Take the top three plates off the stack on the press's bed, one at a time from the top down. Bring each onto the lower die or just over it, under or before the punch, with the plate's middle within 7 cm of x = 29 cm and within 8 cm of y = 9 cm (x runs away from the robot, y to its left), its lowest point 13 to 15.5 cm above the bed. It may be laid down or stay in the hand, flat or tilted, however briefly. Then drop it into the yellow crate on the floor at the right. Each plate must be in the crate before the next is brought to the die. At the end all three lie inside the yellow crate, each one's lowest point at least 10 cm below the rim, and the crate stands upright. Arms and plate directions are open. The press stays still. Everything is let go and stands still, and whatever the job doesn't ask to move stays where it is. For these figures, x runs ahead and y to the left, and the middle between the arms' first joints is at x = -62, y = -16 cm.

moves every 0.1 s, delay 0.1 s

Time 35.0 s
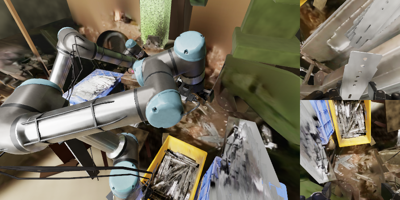C542 R546603364529588538422500562087 L505668544556577531454498589050

L503495416498506501490
L506499401498507501490
L508502392498508501490
L514513390498509502490
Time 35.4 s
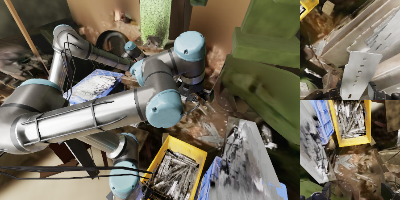C542 R546603364529588538422500562087 L506668525557578527458499591050

L520523391498510502490
L527538398498511502490
L534549404499511502490
L539559411499512502490
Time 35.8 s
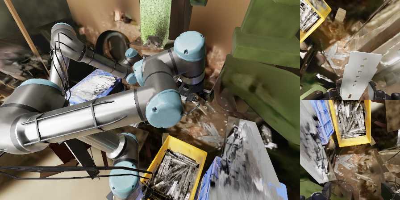C542 R546603364529588538422500562087 L511673499557579521466500594050

L543569416499512502490
L545573420499512502490
L547575422499511502490
L547576423500511502490
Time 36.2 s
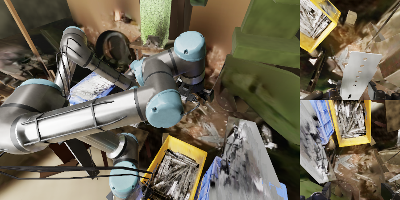C542 R546603364529588538422500562087 L521688479558580515475500597050

L548576424500511502490
L548577424500511502490
L548578425500512502490
L547581427500512502490
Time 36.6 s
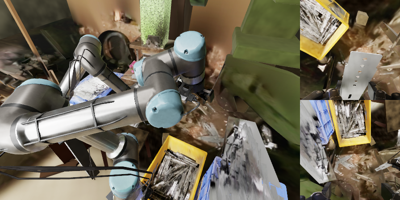C542 R546603364529588538422500562087 L533707460557581509485500599050

L545584430500511502490
L543588433500511503490
L541590436500511503490
L538594440500511503490
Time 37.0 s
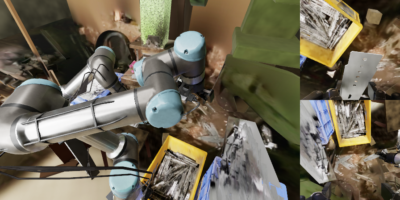C542 R546603364529588538422500562087 L544727443556583504494500600050

L536597443500511503490
L533600448500510503490
L531603451500510503490
L528605455500510503490
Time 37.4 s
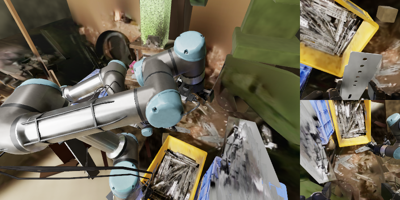C542 R546603364529588538422500562087 L553750430554584499503499600050

L526605459500509504490
L522596464500508504490
L518587469500507503490
L514568476500506502490
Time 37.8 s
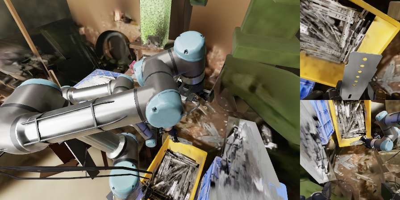C542 R546603364529588538422500562087 L559775420551586495511500599050

L510551482500505502490
L506531488500503501514
L504516493500502501513
L502507496500501500513
